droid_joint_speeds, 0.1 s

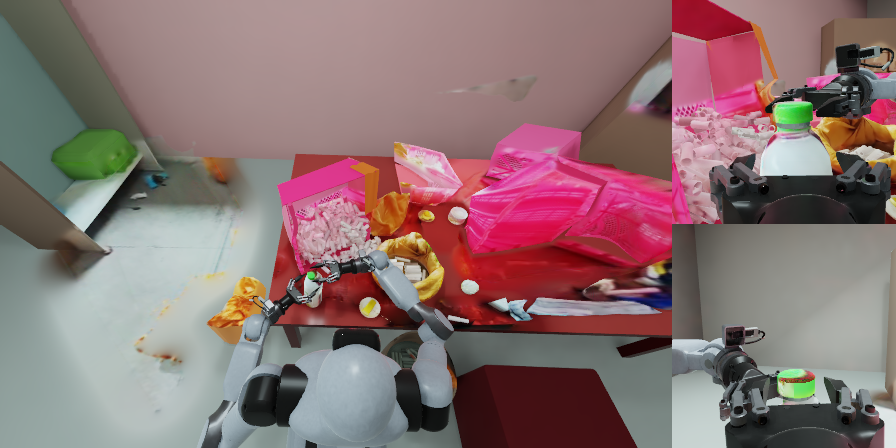R joints -14 69 -22 69 44 -1 -74, 466 136 248, -23 97 -3, 97 23 0, 63. L joints 82 -61 -37 -113 -27 4 36, 460 141 198, 72 -69 -6, -69 -72 0, 90. Camera -79 45 1294, 62 0 -78, 2 -100 2

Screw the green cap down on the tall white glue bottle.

[0.02, 0.01, -0.05, -0.01, 0.03, 0.02, 0.03, 0.32, -0.05, -0.02, 0.05, 0.02, 0.02, 0.01, -0.02, 0.00]
